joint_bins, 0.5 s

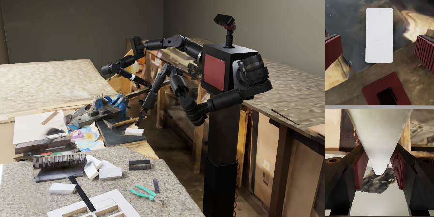R joints -60 29 60 -89 99 139 26, 208 -545 155, -80 -30 -51, 33 -94 4, 28. L joints 16 102 -36 -75 -35 93 -67, 441 -93 94, 37 -24 -90, -45 -89 5, 86. Camera 934 1678 846, -32 -88 -34, -94 34 0

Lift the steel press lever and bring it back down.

117 107 124 106 135 89 126 0 128 128 128 128 128 128 128 255
